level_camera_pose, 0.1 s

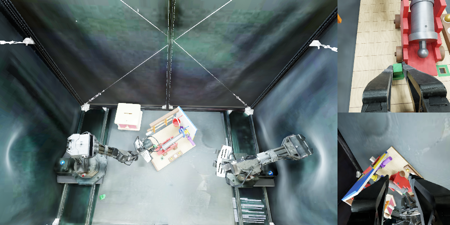R 271 1015 239, -11 90 42, -23 39 -89, 30. L -64 1208 348, 67 59 45, 55 0 -83, 12. Camera 1248, 2 90 44, 100 -2 0
R568754310489590542477539411030 L484802337567559545555500417012

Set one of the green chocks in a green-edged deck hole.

R568754310489590542476539411031 L484803337567559545555500417000
